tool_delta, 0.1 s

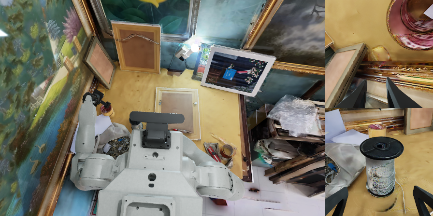R -90 1204 520, -85 26 46, 48 0 88, 89. L -440 1149 727, -3 82 57, -53 47 -70, 27. Camera 1325, 1 87 49, 100 -1 0

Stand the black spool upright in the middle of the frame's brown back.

R501501501500500499501 L500500500500500500501
